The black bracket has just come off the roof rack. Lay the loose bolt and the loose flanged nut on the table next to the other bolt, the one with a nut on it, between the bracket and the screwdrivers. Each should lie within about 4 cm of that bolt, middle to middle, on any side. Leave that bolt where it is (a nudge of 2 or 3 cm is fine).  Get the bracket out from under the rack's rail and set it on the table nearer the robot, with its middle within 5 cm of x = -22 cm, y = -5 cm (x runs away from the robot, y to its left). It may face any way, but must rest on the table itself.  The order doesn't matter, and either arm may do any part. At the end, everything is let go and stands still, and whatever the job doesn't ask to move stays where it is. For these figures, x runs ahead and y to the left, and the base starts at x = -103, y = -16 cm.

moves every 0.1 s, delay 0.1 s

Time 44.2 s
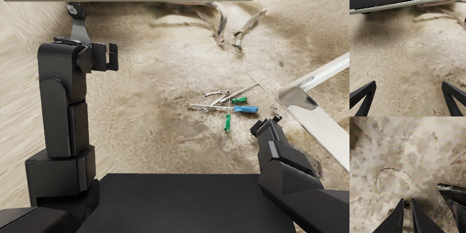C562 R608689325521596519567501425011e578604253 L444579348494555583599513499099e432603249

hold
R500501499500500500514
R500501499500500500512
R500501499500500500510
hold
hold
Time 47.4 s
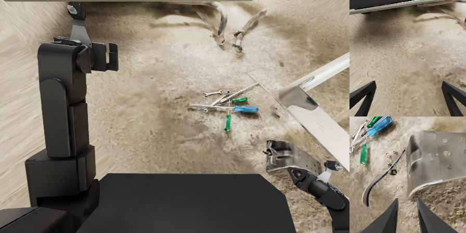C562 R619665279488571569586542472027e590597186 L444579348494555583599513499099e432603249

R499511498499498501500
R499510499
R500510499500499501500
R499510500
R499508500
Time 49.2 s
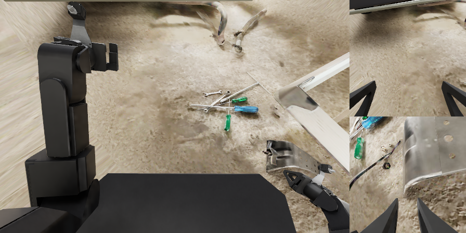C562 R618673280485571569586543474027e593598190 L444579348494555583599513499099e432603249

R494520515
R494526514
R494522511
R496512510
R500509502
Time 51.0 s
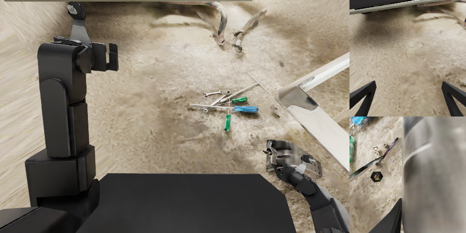C562 R615684289484571568586544474016e596601204 L444579348494555583599513499099e432603249

R500499499500500500492
R500500498500500500495
R500499498
hold
R500499499500500500491
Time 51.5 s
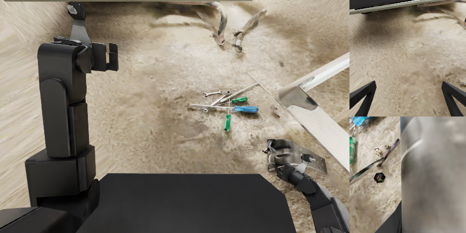C562 R615683290484571568586544474009e596601204 L444579348494555583599513499099e432603249

R500498499500500500491
R499490497500500500494
R497481495500500500494
R495473491501500499494
R494467492503500499494
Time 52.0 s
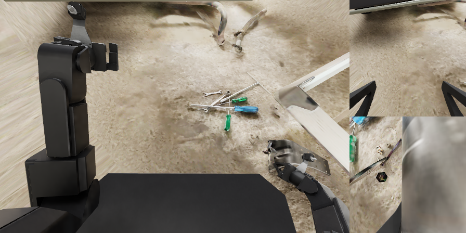C562 R614680288483574565586544472006e594601201 L444579348494555583599513499099e432603249

R498472501505499498494
R502479510506499498494
R507484514506499498494
R507485513505499498494
R508486512505500498494
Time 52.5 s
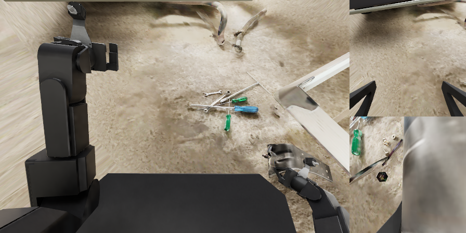C562 R611677283482575564585544472006e590601193 L444579348494555583599513499099e432603249

R508486513505500498494
R507488511504500498494
R505492508503500499494
R502496506
R501499503
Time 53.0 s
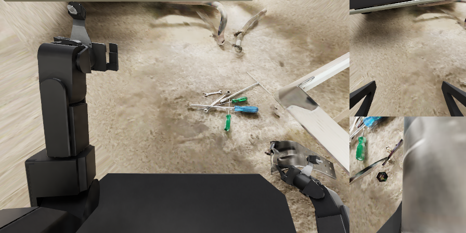C562 R612673285483573567586544473006e590600194 L444579348494555583599513499099e432603249

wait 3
B497504500
B494508500
B492512500
B489515500
R499502499 B489516500
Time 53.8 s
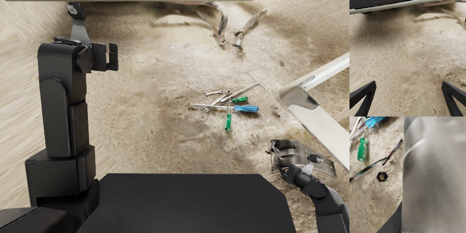C562 R613673286484572567586544474006e591600194 L444579348494555583599513499099e432603249

R499501499 B488517500
R499501499 B489517499
R499501499 B489517500
R499502499 B489516500
R499501499 B488516500
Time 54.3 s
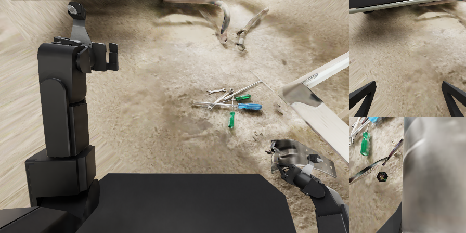C562 R613673286484572567586544474006e591600194 L444579348494555583599513499099e432603249

R499501499 B488516500
R499501499 B488516500
R499501499 B489517500
R499501499 B489517500
R499501499 B489517500
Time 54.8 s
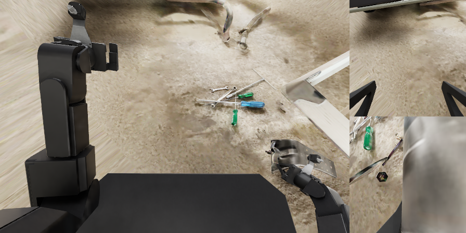C562 R613673286484572567586544474006e591600194 L444579348494555583599513499099e432603249

R499502499 B489516500
R499501499 B488516500
B488516500
B488516500
B489517500
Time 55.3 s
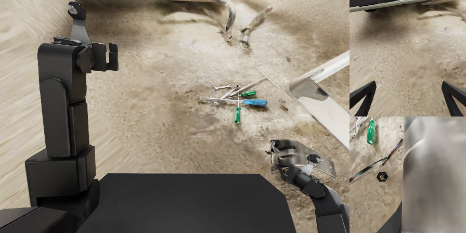C562 R613673286484572567586544474006e591601194 L444579348494555583599513499099e432603249

B489517500
B489517500
B489516500
B488516500
B488516500
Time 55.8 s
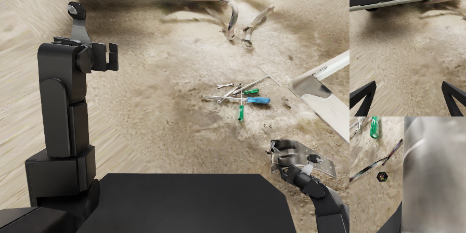C562 R613673286484572567586544474006e591601194 L444579348494555583599513499099e432603249

B488516500
B489517500
B489517500
B489517500
B489516500
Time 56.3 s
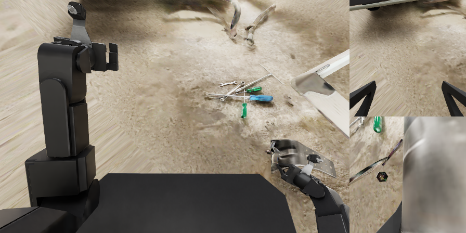C562 R613673286484572567586544474006e591601194 L444579348494555583599513499099e432603249

B488516500
B491512500
B494508500
B497505500
hold
